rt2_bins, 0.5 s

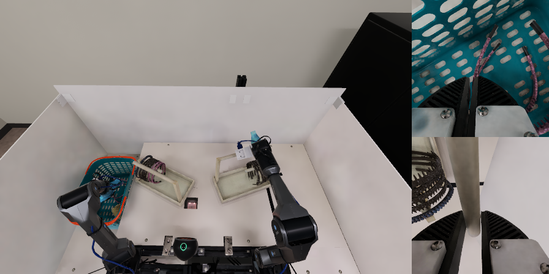R 429 -295 241, 57 -25 -78, 82 28 50, 17. L 301 520 -66, 19 29 -94, 86 -51 1, 3. Camera -61 -38 923, 64 0 -77, 1 -100 1

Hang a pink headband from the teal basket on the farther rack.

0 128 128 128 128 128 128 255 118 113 210 119 105 155 255
